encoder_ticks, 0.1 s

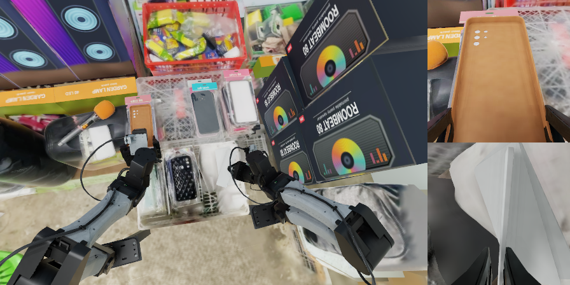R joints 26 64 10 -1 -11 56, 196 -175 4, 42 43 -80, -31 -76 -57, 13. L joints -39 91 34 20 -28 -20, 351 129 83, 84 -7 -53, -8 -100 0, 77. Camera 97 23 879, 24 -17 -96, -23 -97 11
2346,2782,2164,2039,1919,2686,13,1607,3086,2439,2271,1727,1822,77

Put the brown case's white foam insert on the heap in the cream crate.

2351,2793,2140,2058,1918,2690,28,1609,3087,2437,2271,1720,1816,92
